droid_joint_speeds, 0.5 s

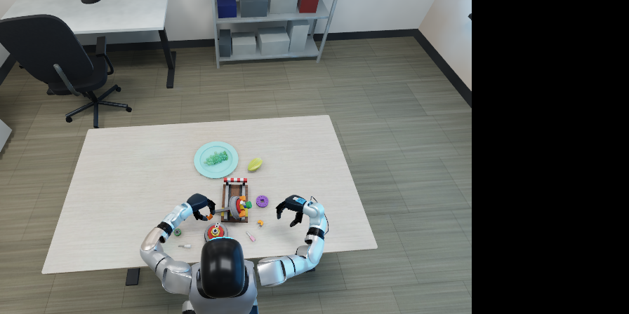R joints -27 -62 -3 38 9 -52 63, 228 -259 149, -63 53 -57, 65 76 -1, 46, tips -56 54 113, -54 109 120, -62 49 36. L joints -51 47 -55 18 2 -15 -7, 297 68 98, -30 -35 -89, 61 -79 10, 24, tips 2 66 123, 2 99 130, 42 42 54. Camera -154 -32 1215, 56 -3 -83, -7 -100 -1

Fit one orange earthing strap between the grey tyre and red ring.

[0.32, -0.15, -0.15, -1.08, -0.25, 0.68, -0.48, 0.78, 0.004, 0.021, -0.001, 0.005, -0.019, -0.001, 0.000, 0.000, 0.000, 0.02, -0.08, 0.13, -0.35, -0.44, 0.43, -0.08, 0.90, 0.000, 0.000, 0.000, 0.000, 0.000, 0.000, 0.000, 0.000, 0.000]
